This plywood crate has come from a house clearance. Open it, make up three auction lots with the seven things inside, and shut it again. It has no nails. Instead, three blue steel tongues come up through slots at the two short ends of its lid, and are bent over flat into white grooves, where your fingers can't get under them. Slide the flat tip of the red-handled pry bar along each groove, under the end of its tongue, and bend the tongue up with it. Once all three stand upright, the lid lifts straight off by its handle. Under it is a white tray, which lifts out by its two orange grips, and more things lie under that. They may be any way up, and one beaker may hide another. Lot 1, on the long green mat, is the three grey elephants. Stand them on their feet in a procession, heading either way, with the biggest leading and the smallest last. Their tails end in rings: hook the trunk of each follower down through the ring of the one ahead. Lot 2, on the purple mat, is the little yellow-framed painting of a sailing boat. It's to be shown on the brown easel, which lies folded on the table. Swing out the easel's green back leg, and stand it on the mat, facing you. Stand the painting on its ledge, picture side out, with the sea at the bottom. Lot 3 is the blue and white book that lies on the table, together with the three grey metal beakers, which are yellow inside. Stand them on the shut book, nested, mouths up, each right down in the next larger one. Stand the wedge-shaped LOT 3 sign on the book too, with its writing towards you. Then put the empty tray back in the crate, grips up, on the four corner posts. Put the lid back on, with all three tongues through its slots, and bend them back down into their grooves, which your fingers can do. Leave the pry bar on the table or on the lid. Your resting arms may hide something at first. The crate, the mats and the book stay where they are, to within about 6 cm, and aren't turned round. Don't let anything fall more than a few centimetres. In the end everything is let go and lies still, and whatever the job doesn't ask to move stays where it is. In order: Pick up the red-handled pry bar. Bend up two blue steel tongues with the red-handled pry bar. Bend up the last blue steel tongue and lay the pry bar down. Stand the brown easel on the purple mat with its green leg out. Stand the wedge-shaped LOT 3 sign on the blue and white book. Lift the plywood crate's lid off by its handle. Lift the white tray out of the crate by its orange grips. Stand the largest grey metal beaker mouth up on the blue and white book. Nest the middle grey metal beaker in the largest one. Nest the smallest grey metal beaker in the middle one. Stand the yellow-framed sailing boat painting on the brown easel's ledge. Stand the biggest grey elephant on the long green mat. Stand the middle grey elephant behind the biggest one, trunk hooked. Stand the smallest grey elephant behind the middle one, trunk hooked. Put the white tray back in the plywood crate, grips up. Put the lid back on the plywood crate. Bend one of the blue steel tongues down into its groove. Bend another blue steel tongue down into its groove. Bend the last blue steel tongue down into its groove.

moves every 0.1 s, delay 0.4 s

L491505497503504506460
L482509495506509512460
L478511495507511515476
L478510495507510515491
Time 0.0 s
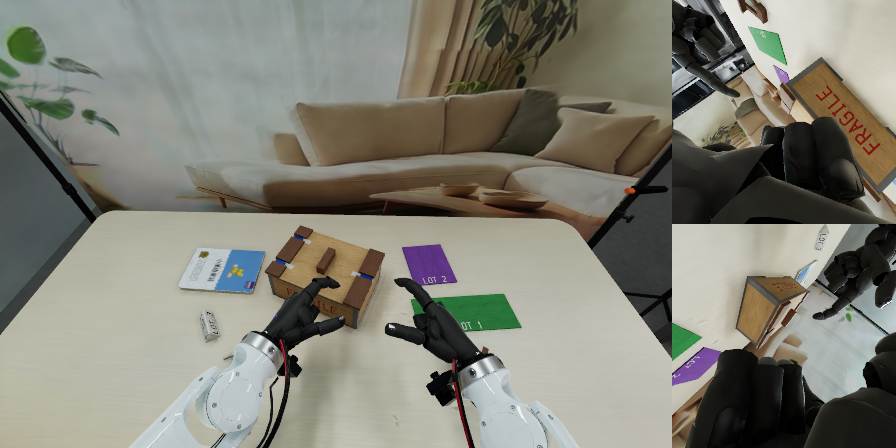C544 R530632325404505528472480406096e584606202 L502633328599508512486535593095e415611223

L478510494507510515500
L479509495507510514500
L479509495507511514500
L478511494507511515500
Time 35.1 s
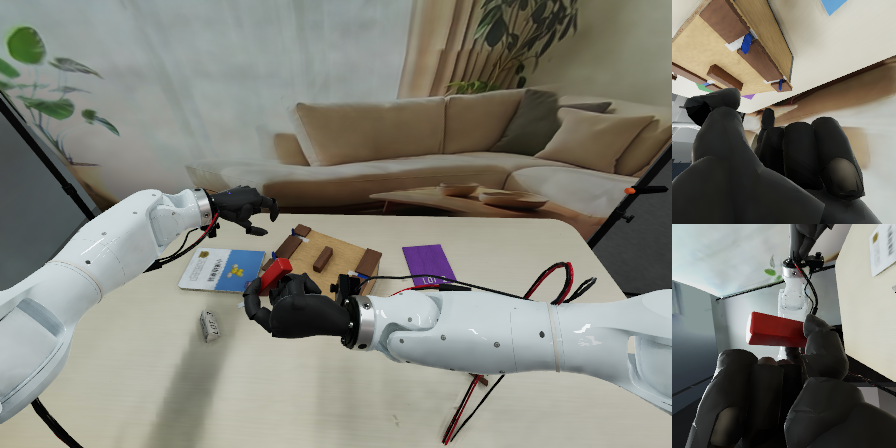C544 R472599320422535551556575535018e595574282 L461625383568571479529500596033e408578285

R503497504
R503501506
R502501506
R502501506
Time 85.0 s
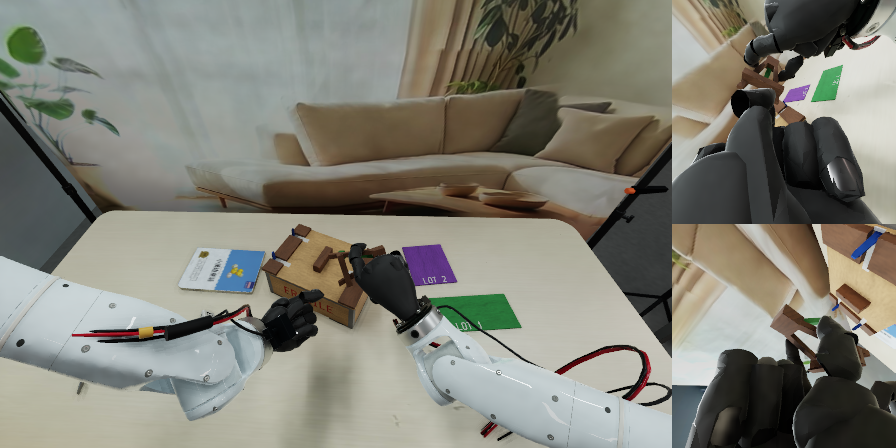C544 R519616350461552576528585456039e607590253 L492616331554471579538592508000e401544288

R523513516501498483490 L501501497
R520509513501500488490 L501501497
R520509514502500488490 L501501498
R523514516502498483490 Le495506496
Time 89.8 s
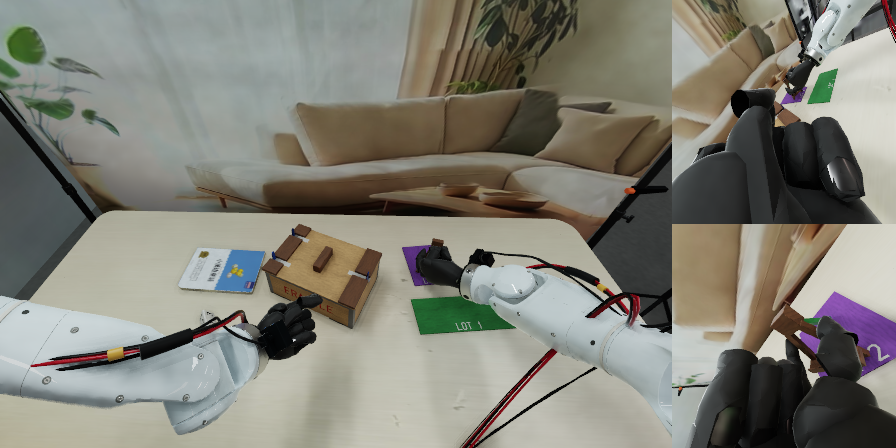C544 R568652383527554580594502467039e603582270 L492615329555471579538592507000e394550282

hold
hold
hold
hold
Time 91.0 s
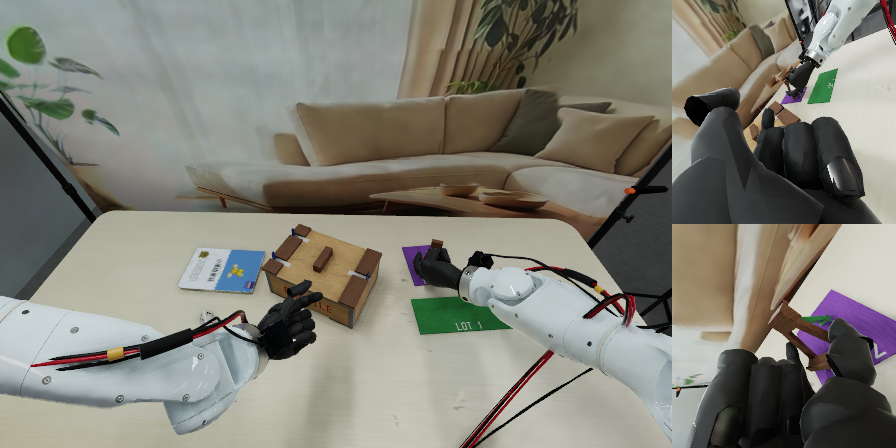C544 R568654383527554579594502467055e602582270 L492615329555471579538592507046e394550282

hold
hold
hold
hold
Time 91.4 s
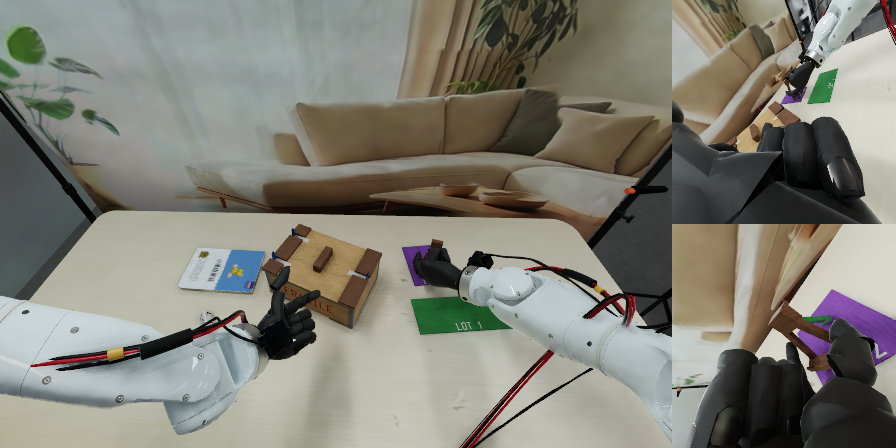C544 R568653383527554580594502467055e603582269 L492615329555471579538592507088e393550282

R497493489 L491505501503504506500
R493485478 L482510502505508512500
R492478476 L475513504506508515500
R492473479 L475512504507508515500
R495482489 L476512504507508515500
R498493497 L476513505507508516500
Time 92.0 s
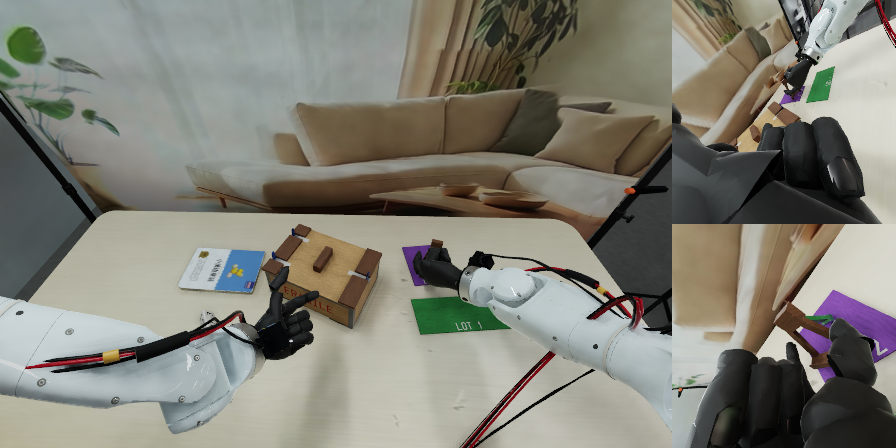C544 R567650379528554580594502466055e606580267 L489617329562473574531595509088e392548281

L475513505507508516500
L475512505507508515500
L475512504507508515500
L476512504507508515500
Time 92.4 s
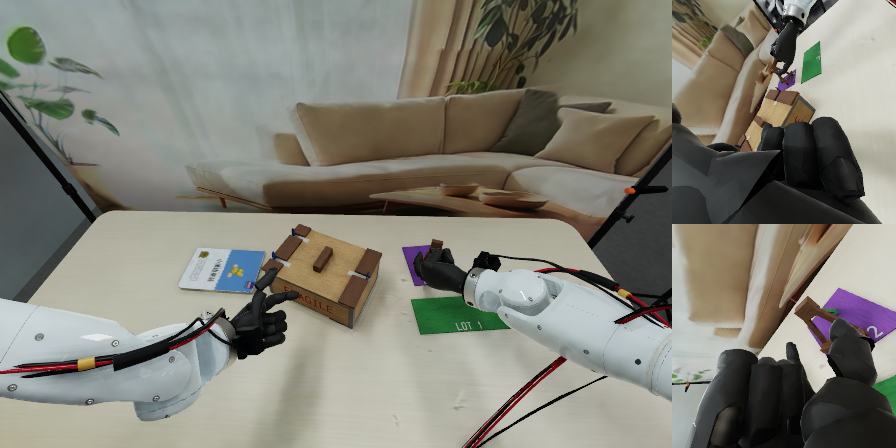C544 R565643374527554580594502467055e611576262 L481621330576481562511598516088e390542278

L476512504506508515500
L476512504506508515500
L476512505507508516500
L476513504507509516500
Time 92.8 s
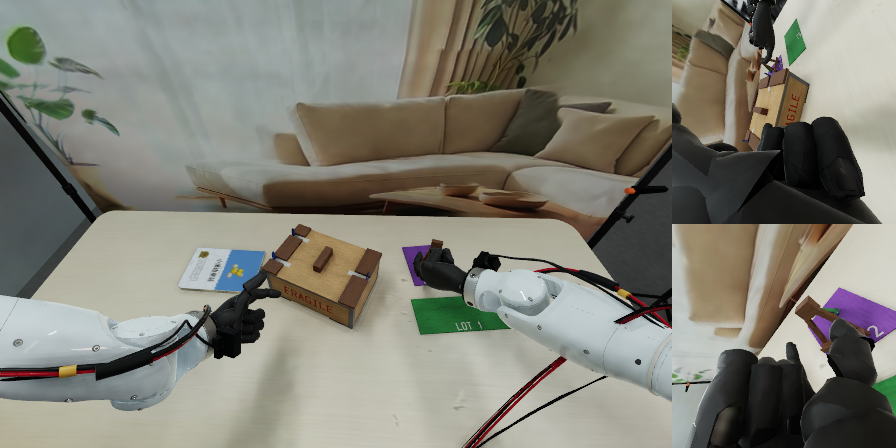C544 R565643374527554580594502467055e611576262 L472626331587492550493596527088e390537277

L476512504507509515500
L475512504507508515500
L476512504507508515500
L476512504507509515500
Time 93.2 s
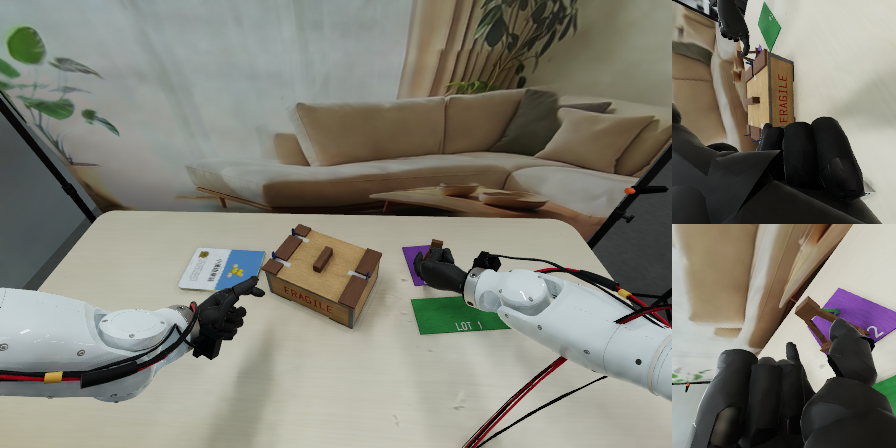C544 R565643374527554580594502467055e612576262 L463631332592508537477589538088e391533278

L476512504507509516500e511492509
L475512504506508516500e512493509
L476512503506508515500
L476511503507509515500
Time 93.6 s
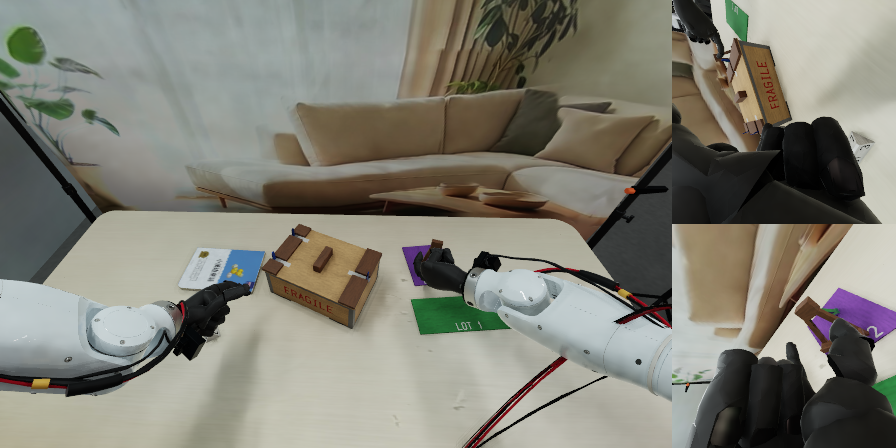C544 R565643374527554580594502467055e612576262 L454636333593524526465578552088e393530280

L476512503507509515500
L476513503507508515500
L476513503506508516500
L476512502506509516500
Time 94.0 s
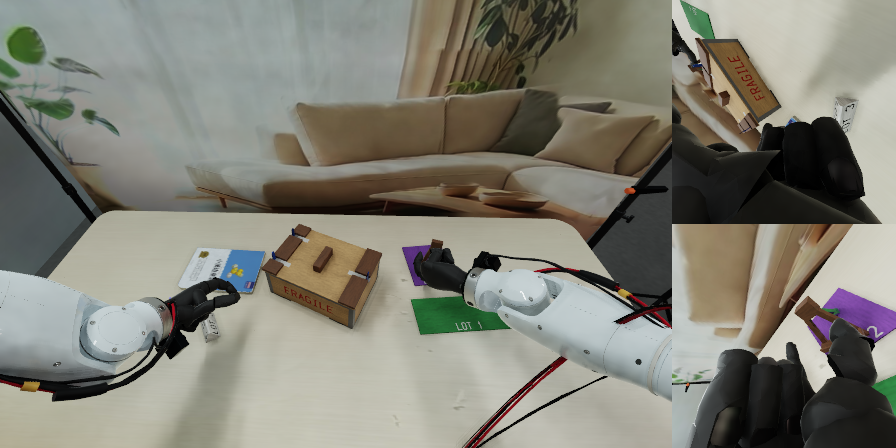C544 R565643374527554580594502467055e612576262 L446639334590540519458565563088e397528282

L476511503507509515500
L476513503507508515500
L476513503506509515500
L477512502506509515500
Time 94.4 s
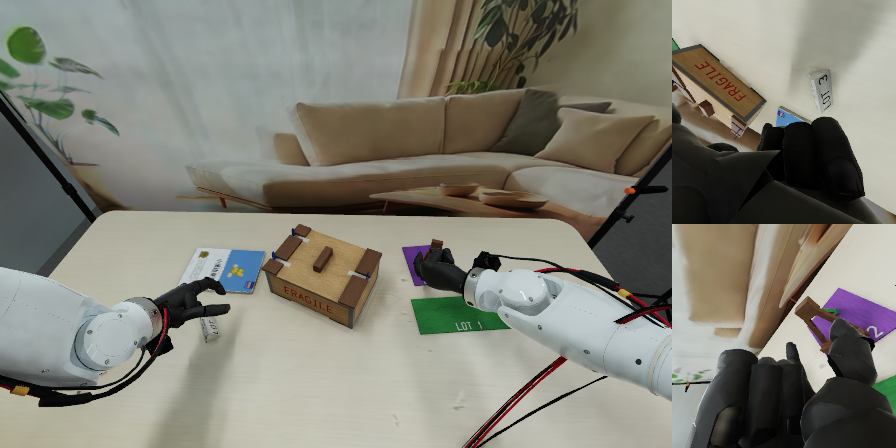C544 R565644374527554580594502467055e612576262 L436645336579560512454546576088e401529286

L476512503507509515500
L477512502507509515500
L485508501504505509500
L487507501503504508500
